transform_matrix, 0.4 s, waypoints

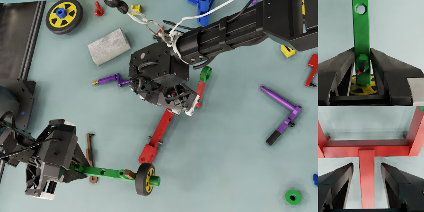R 21 -21 34, 7 -3 -100, -40 -92 0, 31. L -155 147 101, -8 -33 -94, -100 7 6, 15. Camera -244 -205 707, 34 29 -89, 10 -96 -27
right matrix: 0.913 -0.401 0.072 0.021 -0.399 -0.916 -0.033 -0.021 0.080 0.001 -0.997 0.034; gripper: 0.031
left matrix: -0.045 -0.995 -0.084 -0.155 -0.941 0.071 -0.330 0.147 0.335 0.064 -0.940 0.101; gripper: 0.015

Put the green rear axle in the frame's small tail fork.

right matrix: 0.913 -0.401 0.073 0.020 -0.400 -0.916 -0.036 -0.022 0.081 0.003 -0.997 0.027
left matrix: -0.046 -0.995 -0.084 -0.155 -0.941 0.071 -0.331 0.147 0.335 0.064 -0.940 0.101; gripper: 0.000
